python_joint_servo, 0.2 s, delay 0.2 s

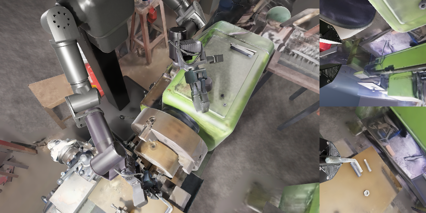R joints -41 -19 -12 -57 -35 60 -9, 641 -411 -151, 59 2 -80, -39 -87 -31, 10. L joints -52 22 -59 -114 132 -43 58, 576 -65 130, 70 -48 -53, 52 -17 84, 39. Camera 661 -423 833, -28 33 -90, 76 65 0
right.servo_j([-0.707, -0.335, -0.203, -0.989, -0.609, 1.047, -0.155])
right.gripper.move(0.010)
left.servo_j([-0.900, 0.381, -1.033, -1.986, 2.302, -0.752, 1.014])
left.gripper.move(0.039)

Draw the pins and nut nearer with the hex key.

right.servo_j([-0.529, -0.392, -0.263, -1.267, -0.688, 1.238, -0.165])
right.gripper.move(0.000)
left.gripper.move(0.040)
